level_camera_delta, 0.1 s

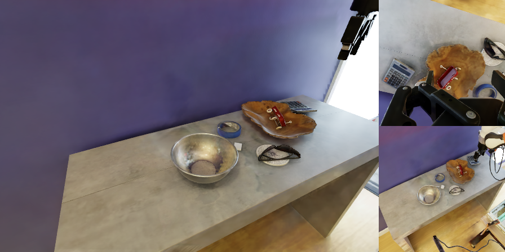R 452 123 555, 0 100 2, -76 1 -65, 88. Camera 425, -1 53 85, 100 2 0

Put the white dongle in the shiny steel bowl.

R420534492499486500500
